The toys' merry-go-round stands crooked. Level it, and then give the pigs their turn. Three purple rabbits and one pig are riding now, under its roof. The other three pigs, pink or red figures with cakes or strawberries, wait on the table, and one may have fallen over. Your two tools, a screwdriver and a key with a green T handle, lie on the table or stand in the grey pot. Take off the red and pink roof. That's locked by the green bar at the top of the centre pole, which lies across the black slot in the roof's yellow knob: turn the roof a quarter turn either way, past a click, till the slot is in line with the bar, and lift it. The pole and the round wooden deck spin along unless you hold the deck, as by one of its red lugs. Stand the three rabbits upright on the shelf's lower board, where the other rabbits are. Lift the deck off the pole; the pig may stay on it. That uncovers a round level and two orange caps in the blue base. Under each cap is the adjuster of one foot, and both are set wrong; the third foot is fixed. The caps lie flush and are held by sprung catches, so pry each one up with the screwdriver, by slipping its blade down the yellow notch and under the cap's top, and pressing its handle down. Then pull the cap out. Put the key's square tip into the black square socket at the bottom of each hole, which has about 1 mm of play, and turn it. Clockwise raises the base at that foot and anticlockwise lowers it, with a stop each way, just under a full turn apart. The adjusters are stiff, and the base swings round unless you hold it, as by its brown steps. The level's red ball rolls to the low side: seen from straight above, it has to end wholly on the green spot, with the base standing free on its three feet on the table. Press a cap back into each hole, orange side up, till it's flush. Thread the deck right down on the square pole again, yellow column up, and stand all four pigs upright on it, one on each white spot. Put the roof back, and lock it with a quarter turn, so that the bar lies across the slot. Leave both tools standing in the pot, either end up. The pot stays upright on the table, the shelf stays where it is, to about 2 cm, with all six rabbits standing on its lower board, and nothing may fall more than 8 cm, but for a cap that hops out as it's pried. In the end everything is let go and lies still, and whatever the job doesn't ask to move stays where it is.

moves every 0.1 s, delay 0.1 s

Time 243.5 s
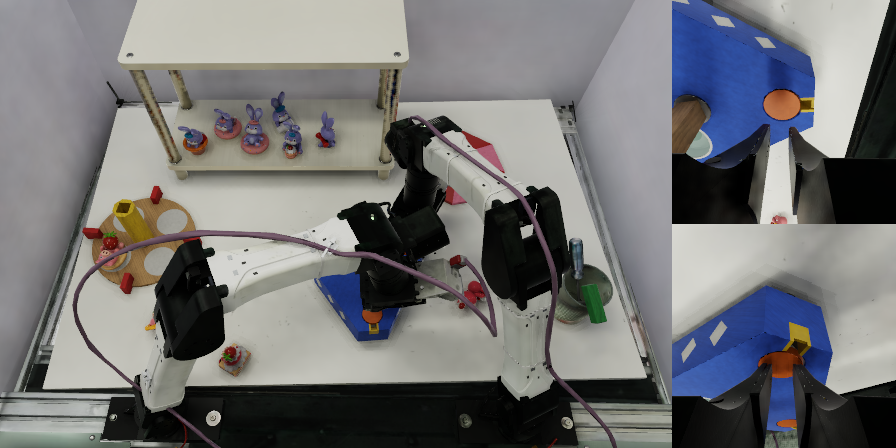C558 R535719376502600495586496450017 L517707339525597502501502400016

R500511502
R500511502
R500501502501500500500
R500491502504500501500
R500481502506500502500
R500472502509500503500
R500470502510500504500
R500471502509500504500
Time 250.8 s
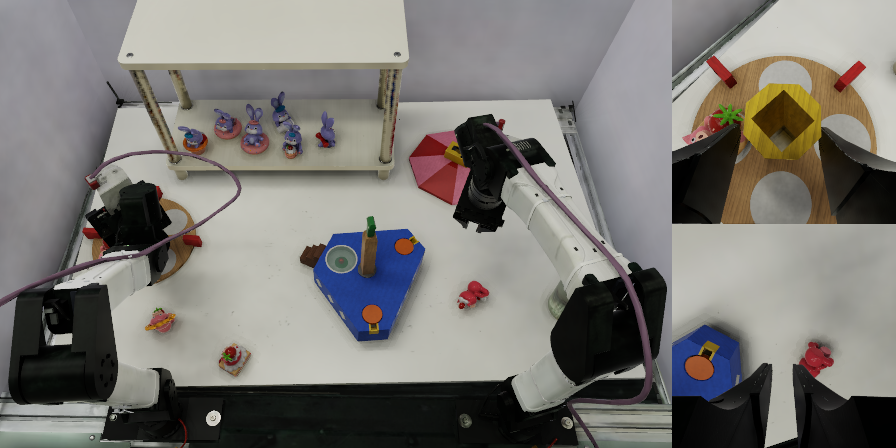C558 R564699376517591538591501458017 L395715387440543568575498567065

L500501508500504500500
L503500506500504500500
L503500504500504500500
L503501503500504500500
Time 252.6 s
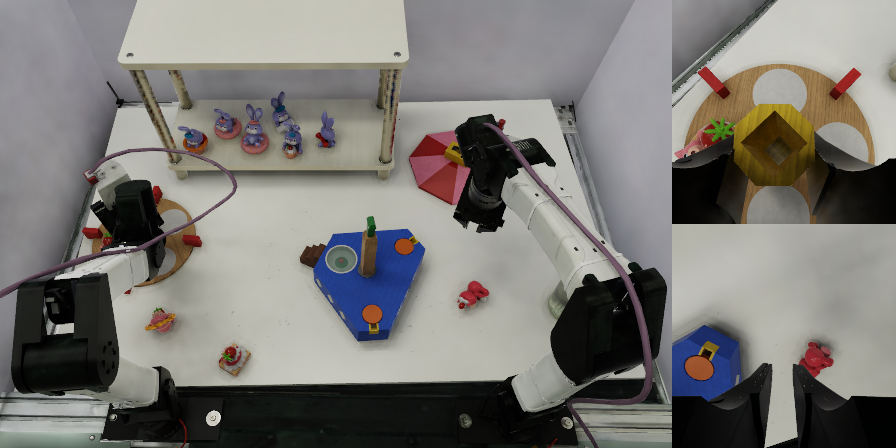C558 R566699376518591538590501457017 L395715389443544570577499564040

R533500464499511500500 L516467486493508499490
R531500463499511500500 L531457484494516500490
R527502466499510500500 L543448485497523500490
R519503475499508500500 L552439490501528500490
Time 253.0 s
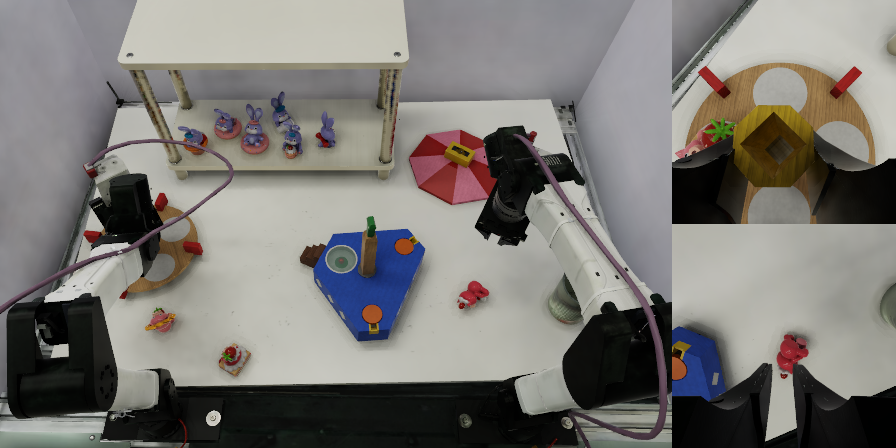C558 R575697367521590537585502447017 L401709384452552571584504554040

R514506480499506500500 L555435492503530499490
R508506486499504500500 L553435494503529499490
R505506489 L553437494503529499490
R502505492 L554438493502530499490
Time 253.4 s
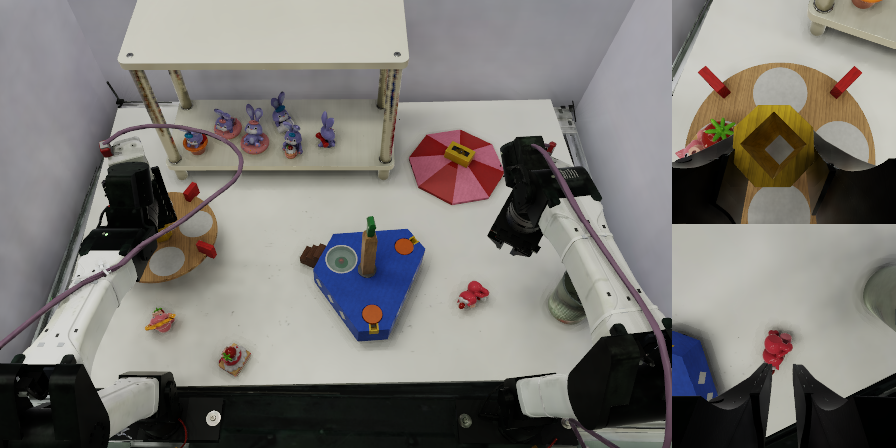C558 R578697363522590536583502444017 L416692383476552582596501528040

R502505493 L555439491503531499490
R502504494 L556437489503531499490
R502504494 L557436488504531499490
R502503495 L557436486504532499490
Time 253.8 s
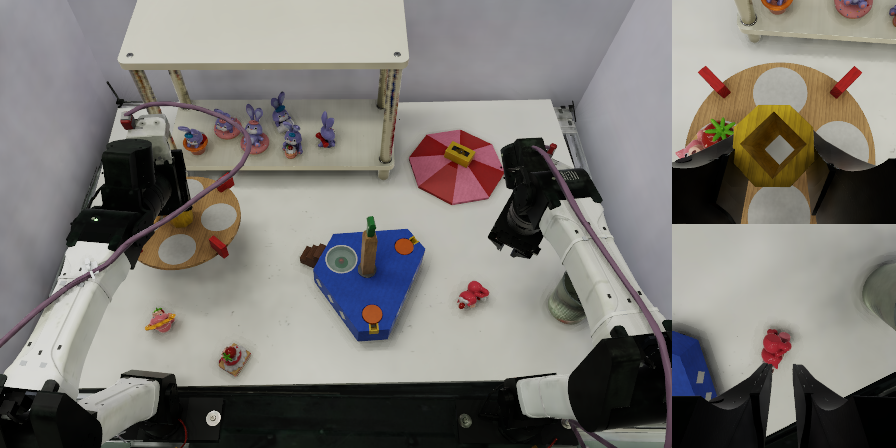C558 R578698363522591536583502444017 L432677382502553585600499499040

R502502497 L556438485504532499490
L555442484504533499490
L555445482503533499490
L554445481504532498490
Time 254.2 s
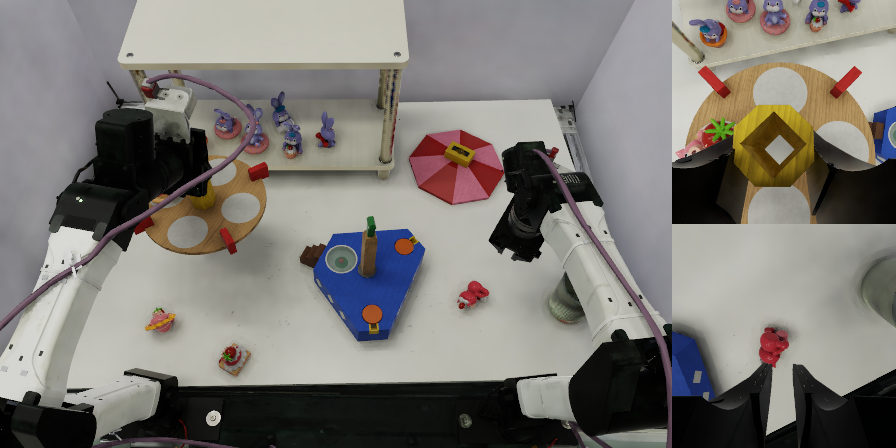C558 R579698362523591535582502443017 L447661379528551582595498469040

L553442480506531498490
L549449483508524497490
L545455485508517497490
L544469487507508497490
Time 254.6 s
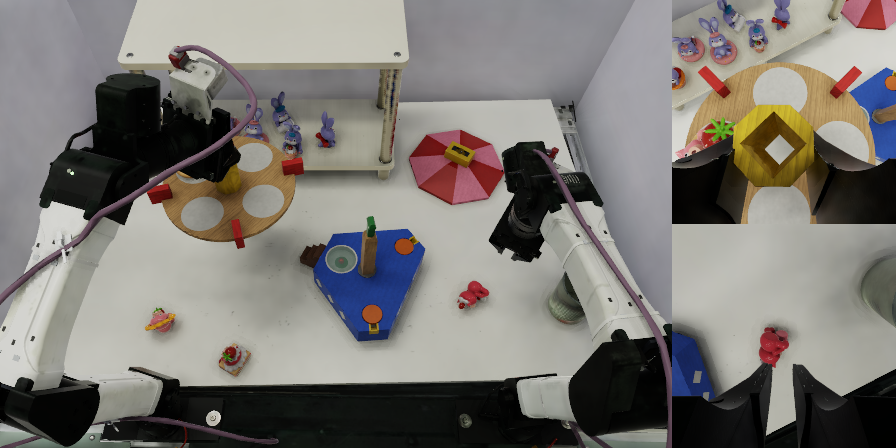C558 R579698362523591535582502443017 L461647377548547574584498446040

L545476489506502497490
L545482490506498497490
L544481492506496496490
L542478494507494494490
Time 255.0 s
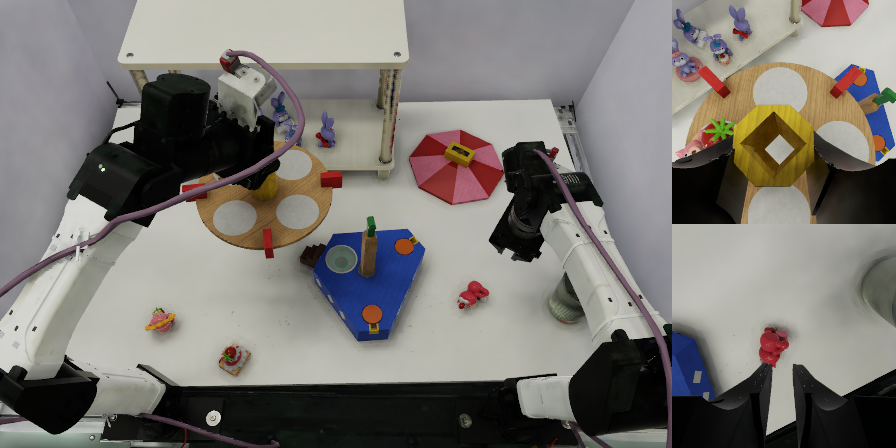C558 R579698362523591535582502443017 L478649371554550568579499438040

L542474496508493493490
L543472496508493492490
L545470497509494491490
L544471498509494490490
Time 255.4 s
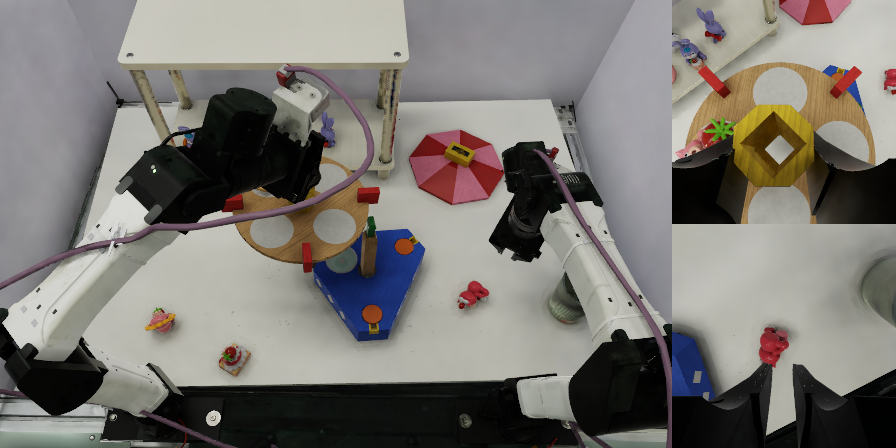C558 R579698362523591535582502443017 L493650368553552567578501437040

L542473497508494490490
L540475497508494490490
L540476497508494489490
L536476497508495489490
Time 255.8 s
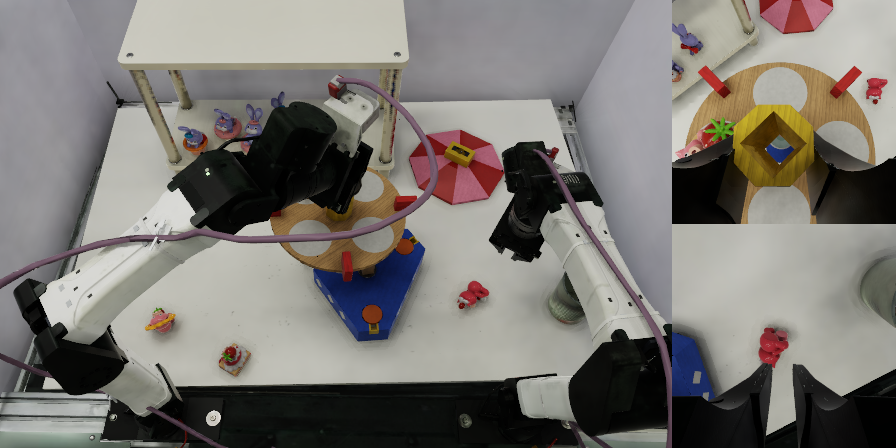C558 R579698362523591535582502443017 L507652365553551567577503437040

L533476498507495488490
L521478500507495489490
L511480501506495490490
L502478502506495490490
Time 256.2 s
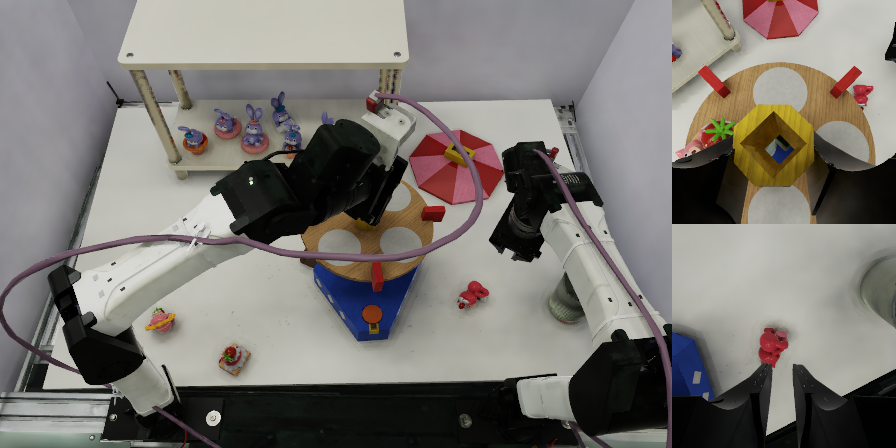C558 R579698362523591535582502443017 L516655363554551567577502436040

L499478503506495491490
L499480502505496492490
L498479501505496492490
L498479501505496492490
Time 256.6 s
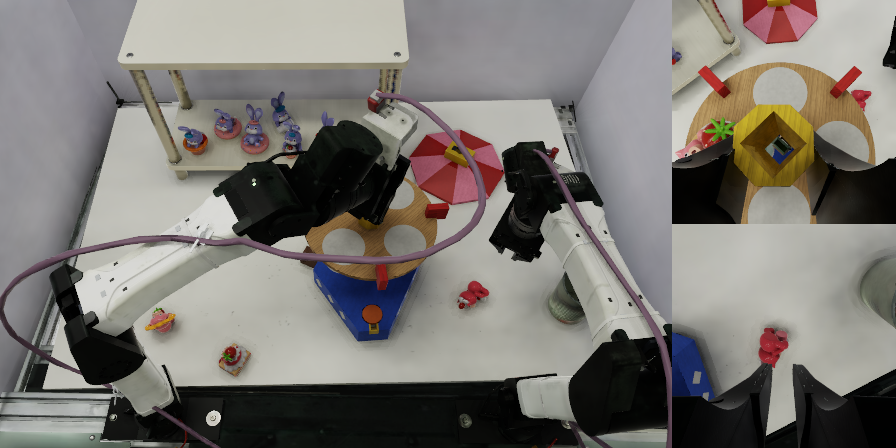C558 R579698362523591535582502443017 L516654363554550568578502437040

L498479501505496492490
L498480500505497493490
L497482498504498494490
L496484497503499495490
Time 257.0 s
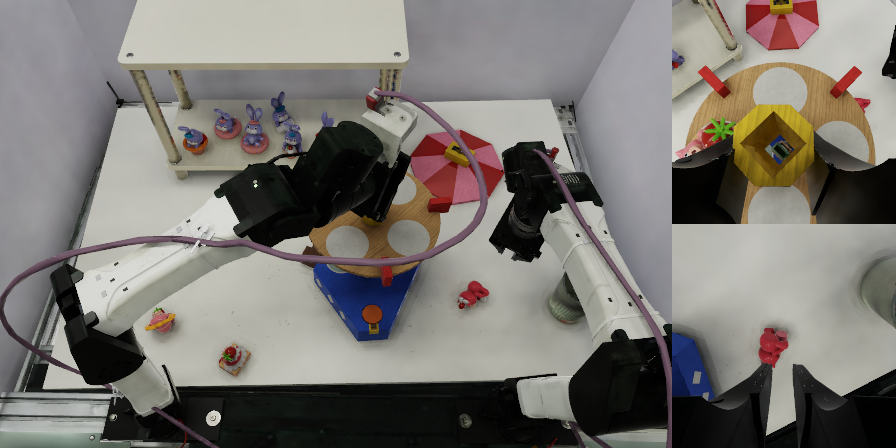C558 R579698362523591535582502443017 L517653364554546571579501439040

L496488498502500497490
L498494499
hold
L502506501
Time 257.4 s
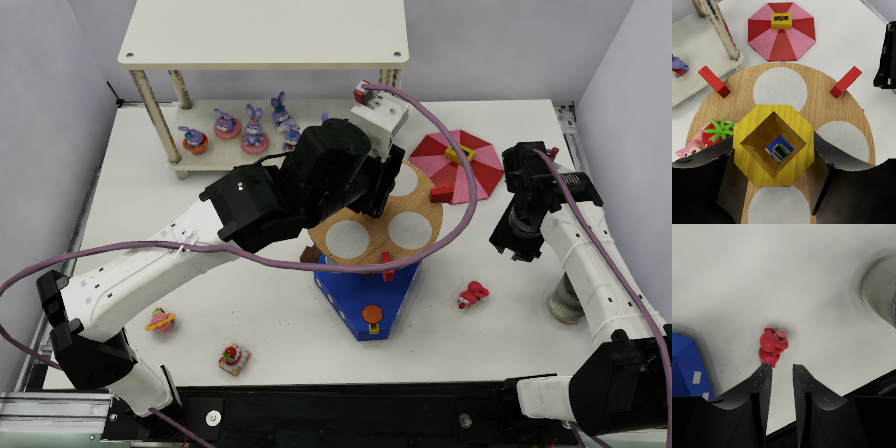C558 R579698362523591535582502443017 L516648363555541572580499440040

L502506501
L502506501
L502506500
L502505500
L502505500
L502505501
L502505500
L502505500
L502504499
L501502499
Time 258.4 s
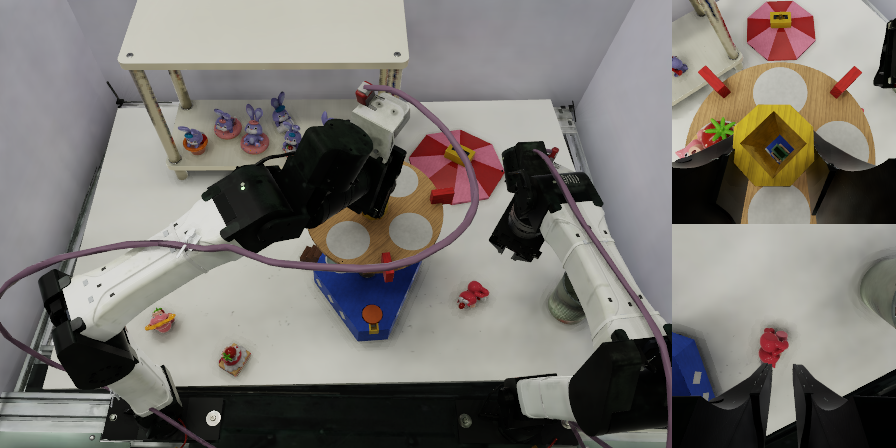C558 R579698362523591535582502443017 L516649364555542572580499439040

hold
hold
hold
hold
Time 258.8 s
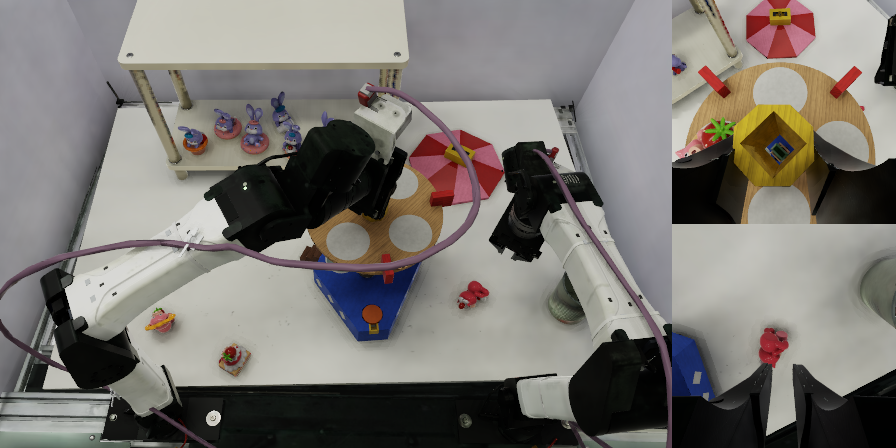C558 R579698362523591535582502443017 L516650363555543571579499439040

hold
L499498500
L501500500500499500507
L502503501
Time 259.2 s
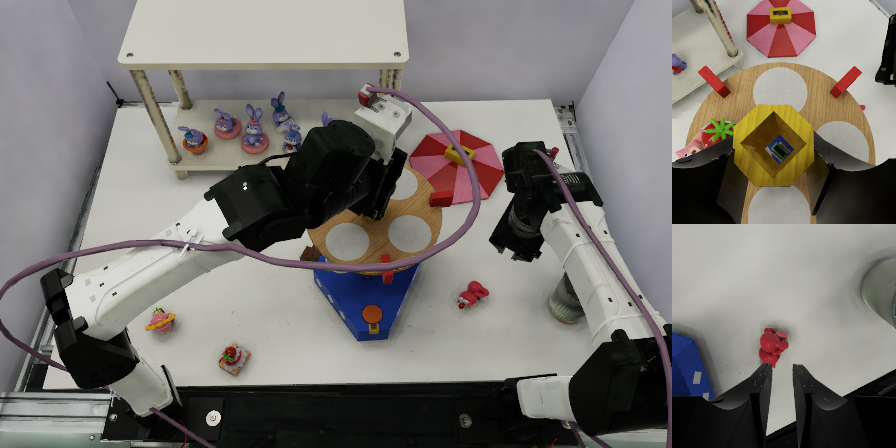C558 R579698362523591535582502443017 L516650363555543571579500439040

L502503501
L501503501
L503507502501499499500
L505511503502499497500
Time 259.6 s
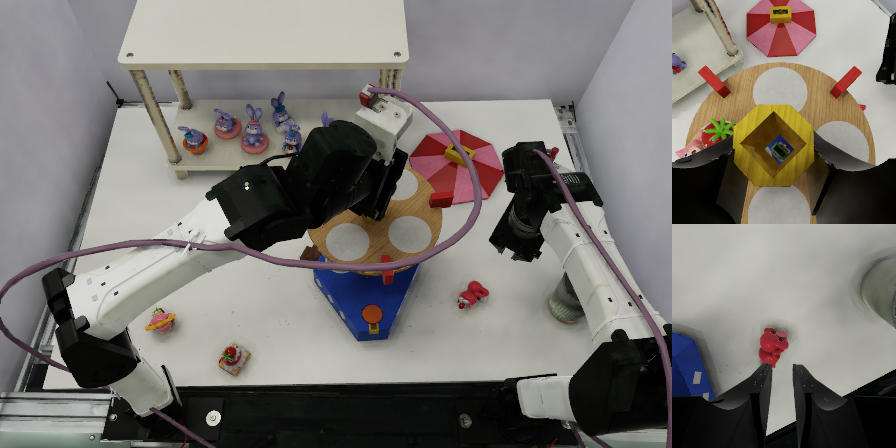C558 R579698362523591535582502443017 L516650364555544571579500439040

L505520503501499497500
L503523502501499497500
L500516500502499496500
L499508500503499494500
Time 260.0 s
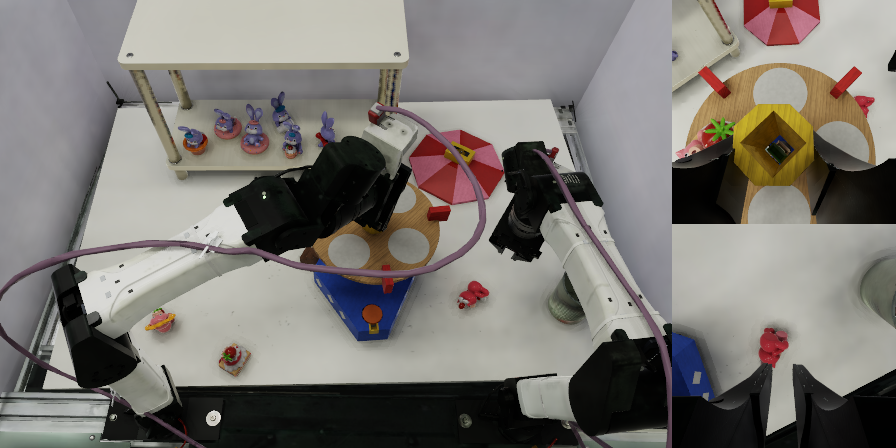C558 R579698362523591535582502443017 L518663364553548570579502439040

L497501500504499493500
L497497500505499492500
L497495499505499492500
L498494500504499493500
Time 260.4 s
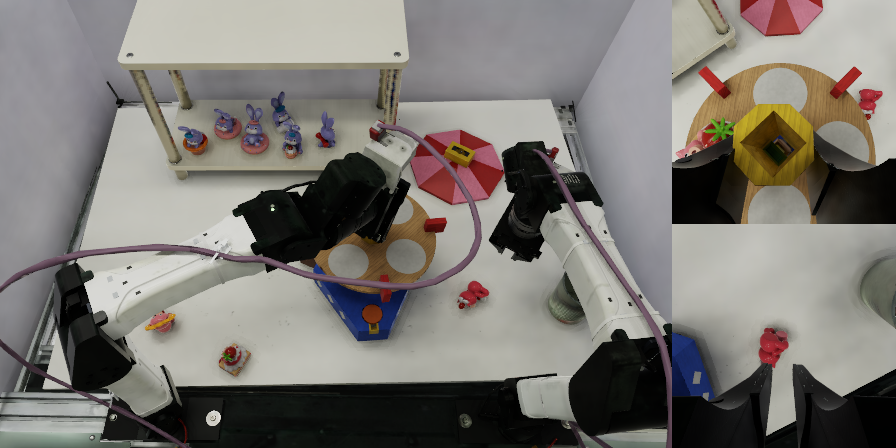C558 R579698362523591535582502443017 L517668364553548570579502439040

L498494500504499493500
L499495500503499494500
L498496500503499495500
L498498500502499495500
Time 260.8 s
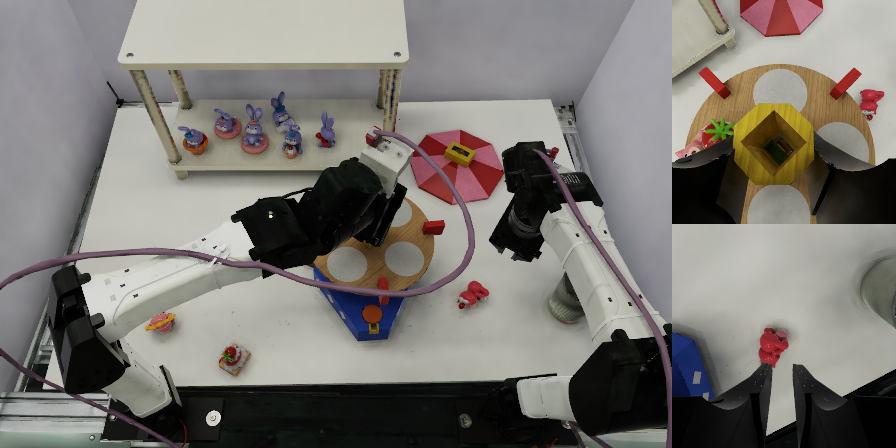C558 R579698362523591535582502443017 L517670364553547570579502439040

L498499499502499496500
L498499499502499496500
L499496499502499496500
L499493500502499495500
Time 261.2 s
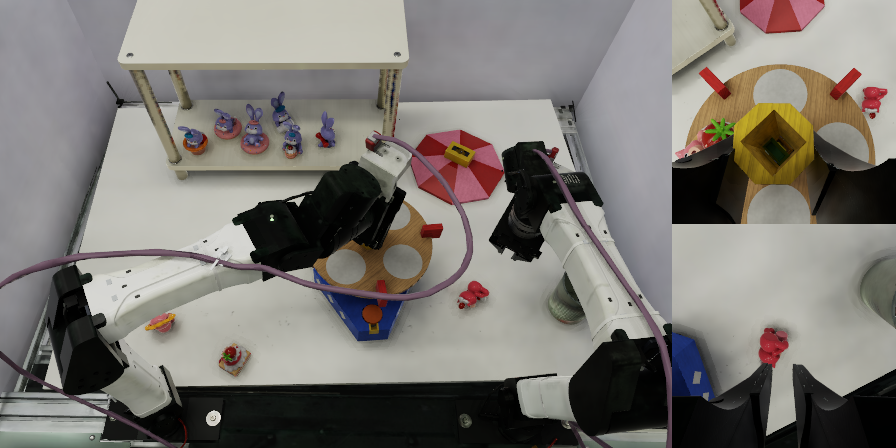C558 R579698362523591535582502443017 L517672364553548570579502439040

L499491500502499495500
L498492500502499495500
L498492499502499495500
L498492500502499496500
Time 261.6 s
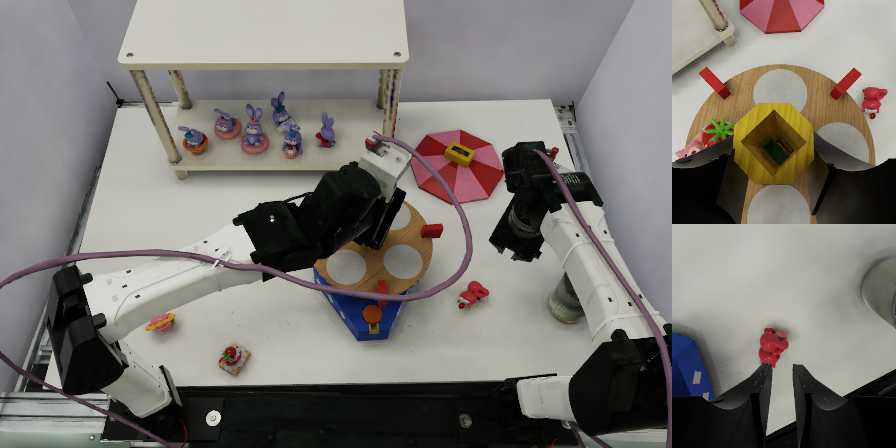C558 R579698362523591535582502443017 L517672364553547570579502439040

L499491500501499496500
L499492500501499497500
L500494500
L500497500
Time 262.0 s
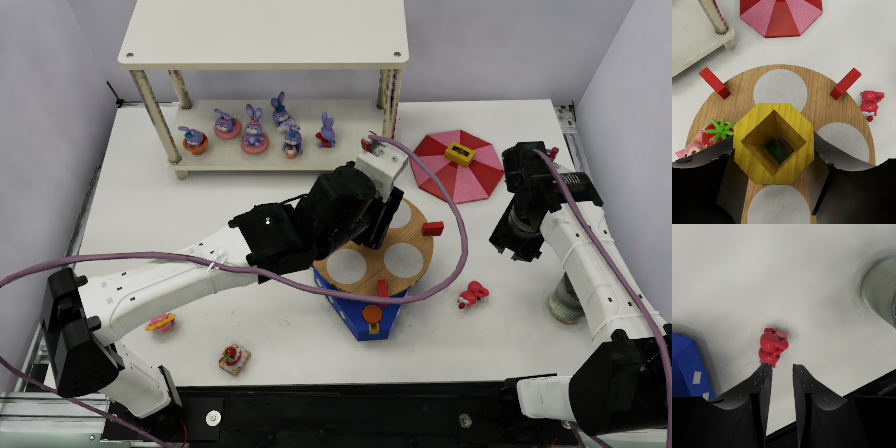C558 R579698362523591535582502443017 L517670364554544571579501439040

hold
hold
hold
L502506502501500498500
